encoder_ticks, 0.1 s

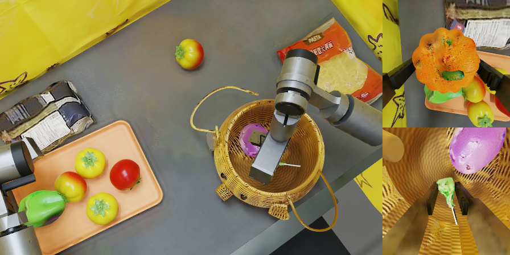R joints 144 -99 -122 -66 29 120 12, 346 -105 84, -12 2 -99, 46 -88 -8, 24. L joints -140 -93 107 -51 -6 87 -15, 639 358 120, 25 2 -97, 0 -100 -2, 73. Camera 287 146 1116, 21 -14 -97, -57 -82 0
3691,924,665,1302,2376,3417,2179,24,450,985,3264,1466,1978,3038,1873,73

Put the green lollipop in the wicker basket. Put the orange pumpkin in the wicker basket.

3649,946,640,1303,2380,3372,2175,0,450,985,3264,1466,1978,3038,1873,51
